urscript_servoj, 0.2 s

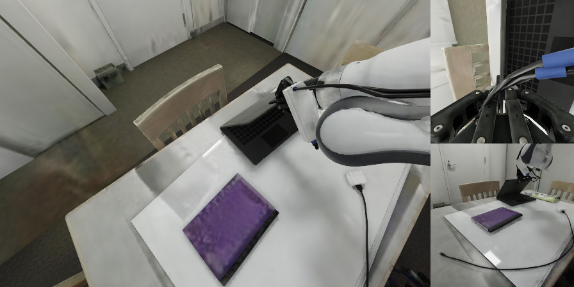R joints -16 40 6 -100 22 178 57, 786 -177 166, 61 -6 -79, -79 1 -62, 7. Camera 655 194 544, 34 -29 -89, -65 -76 0
servoj([-0.2856, 0.7026, 0.1069, -1.7449, 0.3767, 3.0997, 0.9910])
rq_move(236)

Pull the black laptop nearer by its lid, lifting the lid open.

servoj([-0.3097, 0.6801, 0.1214, -1.7521, 0.3725, 3.0894, 0.9688])
rq_move(255)
